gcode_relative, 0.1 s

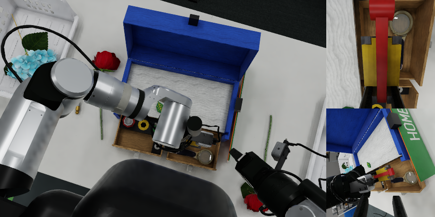R 261 -190 215, 43 63 -65, -24 -61 -75, 37. L 287 -20 108, 1 -10 -99, -100 -9 0, 26. Camera 168 -9 1071, 19 6 -98, 30 -95 0

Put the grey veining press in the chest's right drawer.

T1 G91 G1 X0.0 Y0.0 Z0.0 A0.0 B0.0 C0.0 S38.2
T2 G91 G1 X0.2 Y0.0 Z-2.2 A-0.5 B0.0 C0.0 S0.0
